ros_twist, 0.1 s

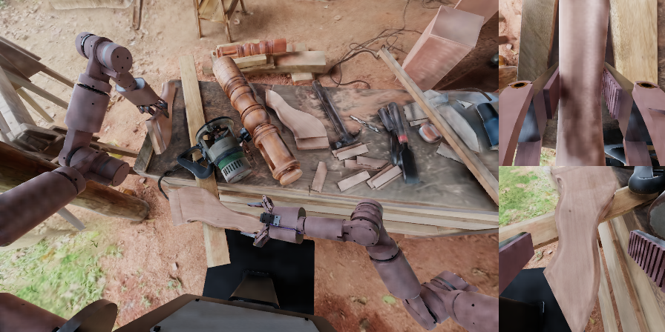R 230 52 93, 8 81 -58, 100 -9 1, 80. L 574 423 122, 17 2 -99, 19 -98 1, 33. Camera 143 -14 740, 38 11 -92, 13 -99 -7

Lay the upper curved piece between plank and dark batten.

right_twist: {linear: {x: -0.001, y: 0.007, z: -0.008}, angular: {x: 0.00, y: 0.00, z: 0.00}}
right_gripper: {position: 0.081}
left_twist: {linear: {x: -0.001, y: -0.003, z: -0.010}, angular: {x: 0.03, y: 0.02, z: -0.01}}
left_gripper: {position: 0.000}
